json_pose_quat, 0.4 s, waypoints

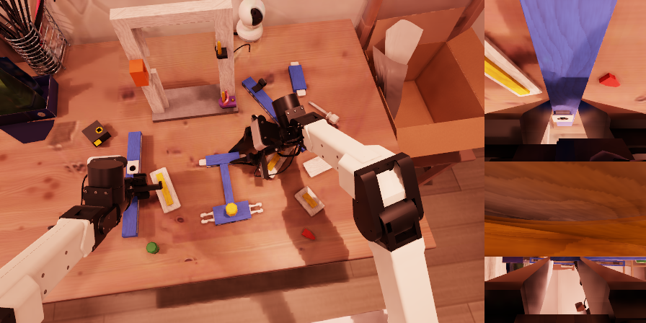R 488 -41 20, 2 86 -51, -100 2 0, 28. L 456 217 35, 62 -3 -78, 5 100 0, 32. Camera 152 -4 752, 40 -7 -91, -16 -99 0
{"right": {"position": [0.488, -0.041, 0.020], "rotation": [0.354, -0.608, 0.620, 0.346], "gripper": 0.028}, "left": {"position": [0.456, 0.217, 0.035], "rotation": [0.331, 0.023, 0.943, -0.006], "gripper": 0.032}}

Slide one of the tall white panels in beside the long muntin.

{"right": {"position": [0.478, -0.037, 0.013], "rotation": [0.339, -0.605, 0.625, 0.359], "gripper": 0.000}, "left": {"position": [0.462, 0.222, 0.028], "rotation": [0.348, 0.024, 0.937, -0.007], "gripper": 0.000}}
